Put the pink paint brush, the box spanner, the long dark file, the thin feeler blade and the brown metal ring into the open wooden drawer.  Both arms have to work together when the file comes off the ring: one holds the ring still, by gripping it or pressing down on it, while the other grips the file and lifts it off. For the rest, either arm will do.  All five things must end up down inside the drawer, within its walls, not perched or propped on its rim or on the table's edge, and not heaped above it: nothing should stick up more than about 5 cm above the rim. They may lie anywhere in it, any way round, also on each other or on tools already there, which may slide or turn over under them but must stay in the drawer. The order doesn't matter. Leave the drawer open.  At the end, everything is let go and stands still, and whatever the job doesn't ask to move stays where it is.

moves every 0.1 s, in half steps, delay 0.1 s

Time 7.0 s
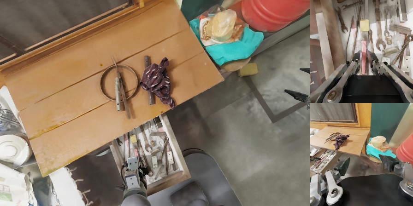C580 R605635295438560551564501577089e668596166 L481713227490590543598501521026e413607161

L500472500
L500446500
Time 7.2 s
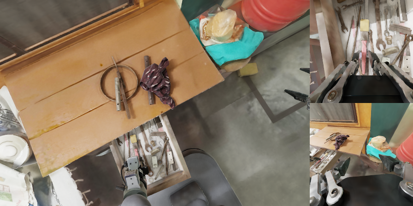C580 R605635295438560551564501577089e668596166 L480712226490590542598501522027e413605160

L503408504
L503388504
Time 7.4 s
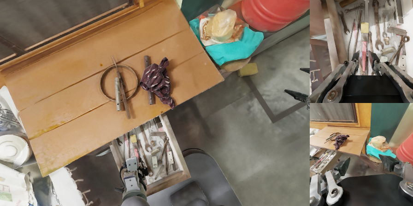C580 R605635295438560551564501577089e668596166 L480704226489590542598502522027e411602159

L501370514e487458466
L498362520e488456468
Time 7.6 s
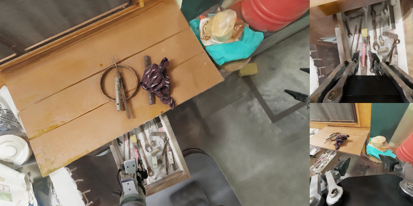C580 R605635295438560551564501577089e668596166 L480692226489591541598502522027e410598156

L488368548503504490500
L475380571504506484500
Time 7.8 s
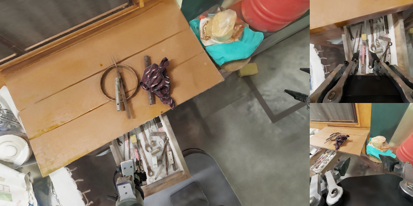C580 R605635295438560551564501577089e668596166 L481680228494591540598498520027e409592152

L448410604505504473505
L440438620501506464505
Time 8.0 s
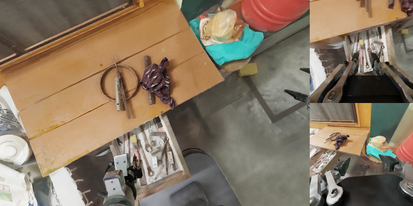C580 R605635295438560551564501577089e668596166 L479671237505591541598488516028e408587147

L420466627498502465506
L421478630498502465500
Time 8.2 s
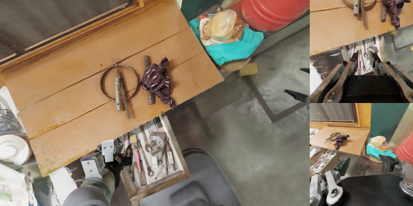C580 R605635295438560551564501577089e668596166 L473667249518590540596475513031e408585146

L425488623497504467505
L426490619497502469500
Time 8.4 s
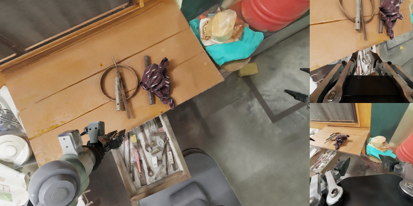C580 R605635295438560551564501577089e668596166 L469666261533586538591460511034e409579152

L426492592497500480500
L432496568497498489500
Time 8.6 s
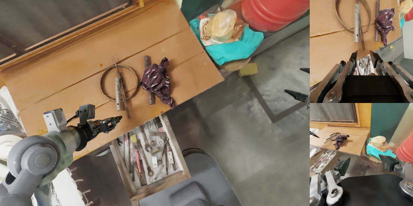C580 R605635295438560551564501577089e668596166 L463664271542583537587452510036e410570161

L461502531e520450547
L478502511e510474519
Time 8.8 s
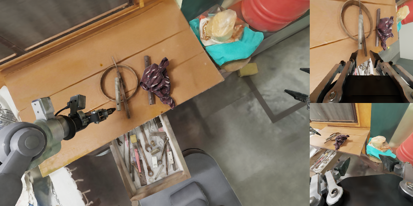C580 R605635295438560551564501577089e668596166 L459664275543583536586450510036e412564166

L493500501
hold
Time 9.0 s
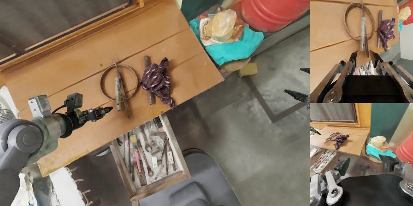C580 R605635295438560551564501577089e668596166 L458665275543583536586451511036e413563168

L501496503
L502496501
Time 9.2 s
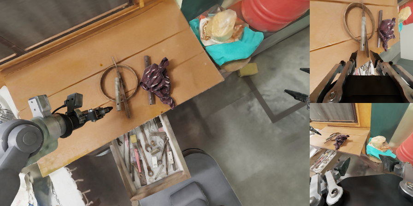C580 R605635295438560551564501577089e668596166 L458665275543583536586451511036e413563168

L502496501
hold
hold
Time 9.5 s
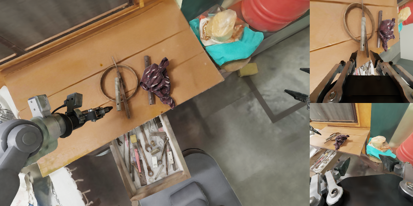C580 R605635295438560551564501577089e668596166 L458664275543583536586451511036e413563168

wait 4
L511524508500504500500
L522546519500506500500
L525556520
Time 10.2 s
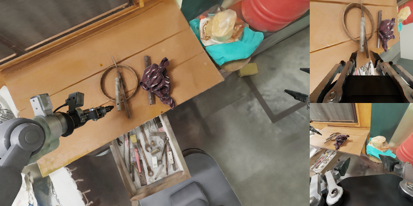C580 R605635295438560551564501577089e668596166 L461669277544583535586451509036e413564171

L523552521e520498556
L517540518e523488551
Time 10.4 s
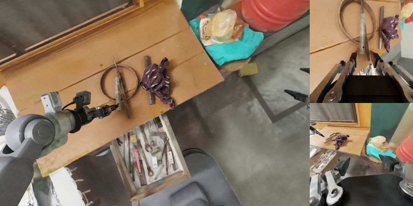C580 R605635295438560551564501577089e668596166 L464673279544582536586450508036e415565176

L509534509
L500520509
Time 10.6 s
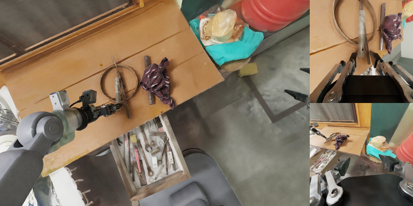C580 R605635295438560551564501577089e668596166 L465676280544583535587451508036e417564180

L503512504
L499504502500500500464e516476520
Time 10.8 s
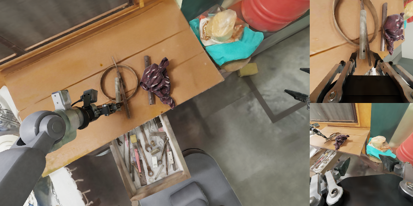C580 R605635295438560551564501577089e668596166 L465678281544583535587451508036e417564181

L497502501500500500464e517468523
L494500499499502502474
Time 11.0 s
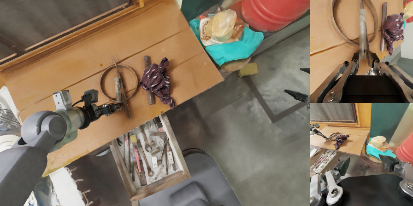C580 R605635295438560551564501577089e668596166 L466678281544583535586450508018e418562183

L493500501500500500483
L497500501500500500483
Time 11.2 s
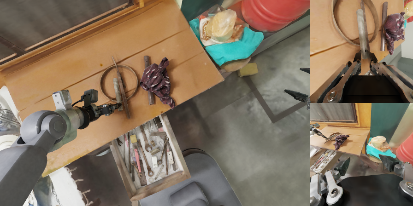C580 R605635295438560551564501577089e668596166 L465678280544583535586450508018e419561184

L497500501500500500483
hold
R475504505 L498478499
R448510508499500497500 L500456496
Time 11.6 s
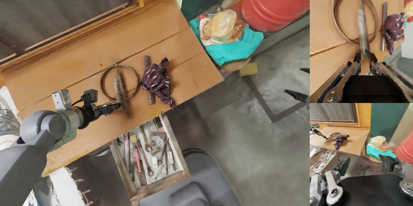C580 R605635295439560552565501576089e668596167 L465677280544583534586450508018e419560183

R399516511496496495490e526470562 L517446459501500507490
R368520517496494495490e534462593 L538452421502500513490e497434435
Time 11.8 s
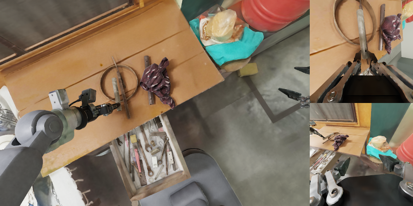C580 R597636298440560552566501575087e670595173 L465672278541584535588453509018e419555179

R351532511493490492485 L563472384501500514490e494442422
R348530511493492492490 L568490366499500518490
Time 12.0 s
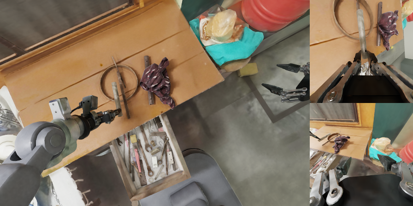C580 R583640300441564550565501576078e673593184 L469668268536586537590458510018e418550172

R343526513495492493487e512474672 L572502357498502517490
R343526513495490493491e497452691 L576504359499502518490
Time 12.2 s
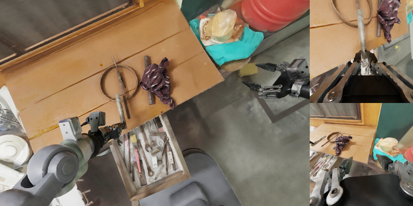C580 R569641303442565549565500576071e674591200 L475669255529588537593465510018e418547165

R348536511493490492487 L570526365498502520490e486516463
R352536513493492492491 L569544367498502521490e485536499
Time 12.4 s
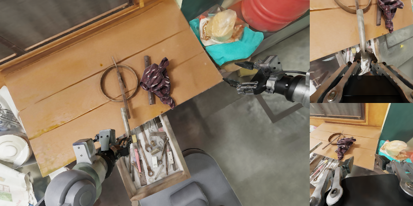C580 R554645304443568546563501577064e672586219 L480671242521590537596473511018e417547162

R353538516493490487487 L556584405497502519490
R354538519491490484491 L543616432495504518490
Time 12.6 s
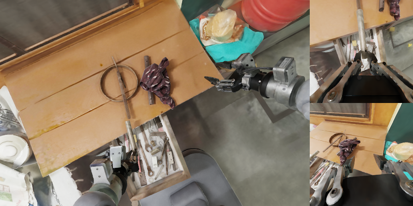C580 R540648306445571543562501579058e664581239 L485677233514592538597481511018e416551167

R354536521491490484487 L520638463495502518490e508608620
R355536524491490484491 L510640481494502515490e512628604
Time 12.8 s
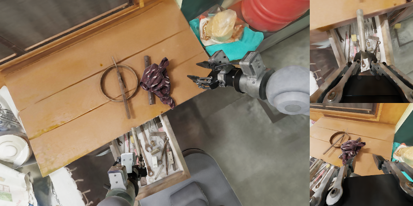C580 R525652308448576538560501580051e652576257 L487691229507593537599488510018e417560178

R357538525491490484487 L504616493494500511490
R355538529491492484491 L502586501498500508490
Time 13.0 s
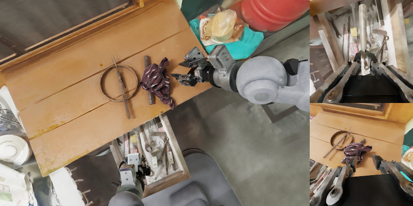C580 R512656310451580533557501582044e636573271 L487703228504594535599492510018e419570186

R360538527491494484487e316456580 L499558502
R363538526492494485491e315454557 L498548499
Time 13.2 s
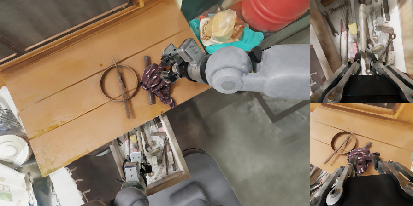C580 R497660312455584528555502583037e618569279 L487709228502594535599494510018e420576190

R396528528496494486491 L499526502e498530499
R424522523497496489495 L499510502e496518495
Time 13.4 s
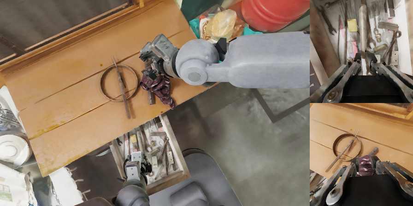C580 R486663314458587526553501585031e604566283 L487712229502594535599494510018e420578191

R463514514e439482503
R484504505e473482499
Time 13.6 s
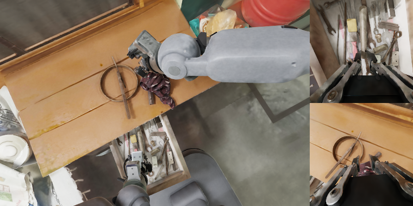C580 R481665315460588524553501585029e597565284 L487712229502594535599494510018e420579191

R502500505
R503500504
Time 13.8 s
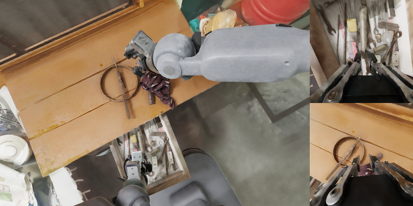C580 R481665316460588525553500585029e595564284 L487712229502594535599494510018e420579191

hold
hold
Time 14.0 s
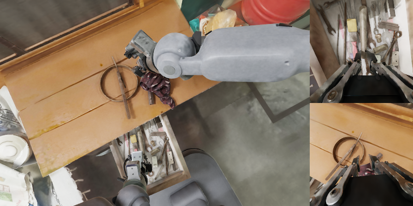C580 R481665316460588525553500585029e595564284 L487712229502594535599494510018e420579190

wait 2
R492518507 L500504500499500502514
R482538513 L500506500499500502514
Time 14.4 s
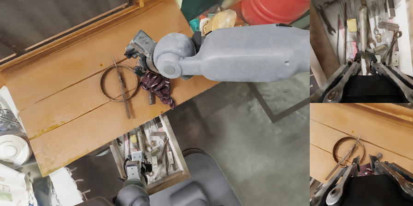C580 R481665316460588525553500585029e594564284 L487712229502594535599494510018e420579191

R474564518e445508505 L500504500500500500512
R472576519e433510502 L500498500500500500505
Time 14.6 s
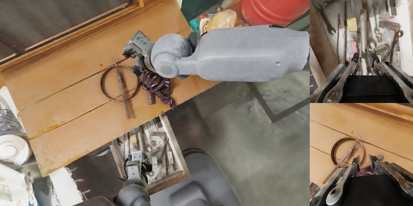C580 R477671318459588524553501585029e590565285 L487712228501594534599495510029e420580191

R479566518 L500470500
R484552517 L500444500
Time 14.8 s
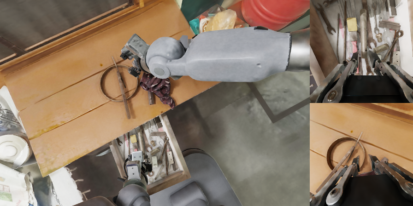C580 R475677319460588525553500585029e585567285 L487711228501594534599495511030e420578190

R487538511 L504406505
R488532509e465500497 L504386505e476436435
